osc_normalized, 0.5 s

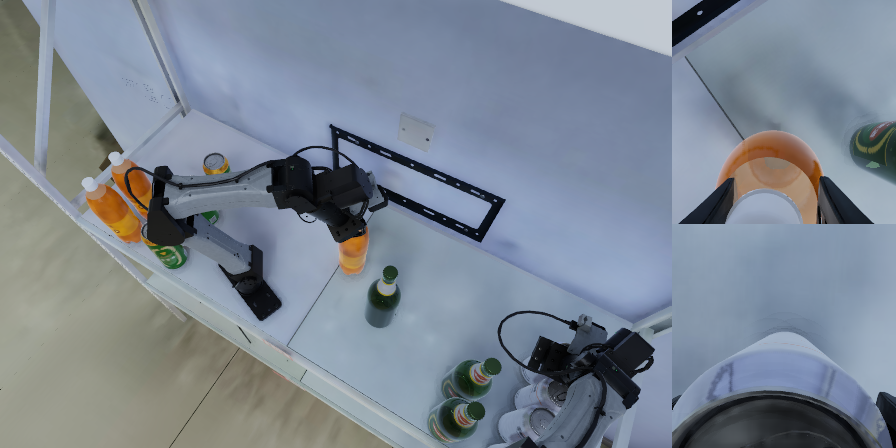R 392 -290 122, 35 17 -92, 41 -91 -2, 91. L 239 181 228, 49 -13 -86, -26 -97 0, 39. Camera -83 -144 1029, 31 38 -87, 78 -63 0

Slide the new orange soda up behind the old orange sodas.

[-0.168, 0.012, 0.333, 0.000, 0.031, 0.128, -0.88, -0.002, 0.284, 0.036, 0.023, -0.036, 0.103, 1.00]
